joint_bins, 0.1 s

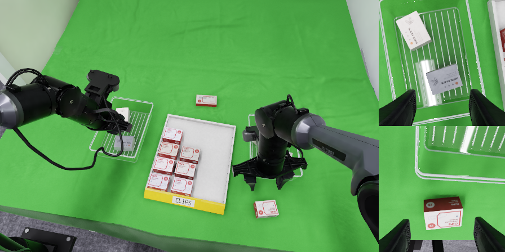R joints 28 107 -62 -4 65 16, 242 -194 76, -23 -14 -96, 22 -97 9, 58. L joints -15 90 -50 0 34 -4, 326 211 129, 34 -9 -94, -22 -97 1, 48. Camera 12 -38 689, 51 8 -85, 15 -99 0

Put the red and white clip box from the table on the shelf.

126 128 131 130 126 124 146 128 128 128 128 128 128 126
